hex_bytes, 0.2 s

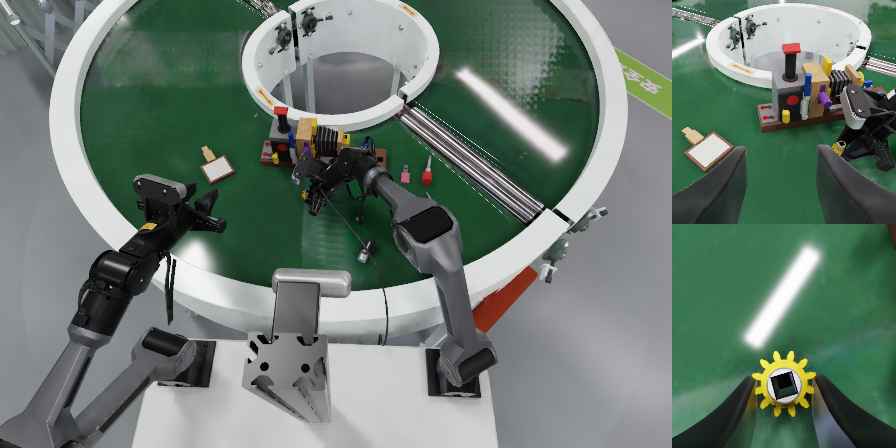R -59 894 564, -48 86 16, 30 -1 95, 33. L -247 639 408, 29 38 88, 95 -1 -31, 40. Camera 921, 1 88 47, 100 -1 0

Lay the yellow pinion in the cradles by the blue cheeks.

82C8097A27FB7F67F5FFF80080080080080080095E
